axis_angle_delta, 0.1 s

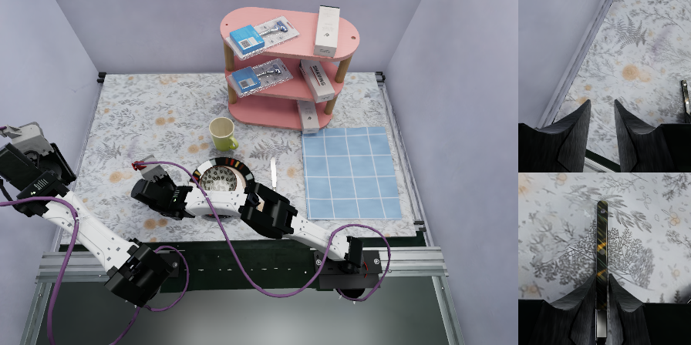R 259 272 20, 77 37 -52, 50 -85 13, 12. L 199 477 240, 73 36 -58, 44 -90 0, 24. Camera -186 -13 970, 46 -3 -89, -2 -100 2

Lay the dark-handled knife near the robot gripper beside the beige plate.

right position: 0.0 -0.2 -0.1; rotation: -0.94 0.33 0.00 1.1; gripper: 3.4
left position: 0.0 0.0 0.0; rotation: 0.94 -0.33 0.05 0.1; gripper: 2.4
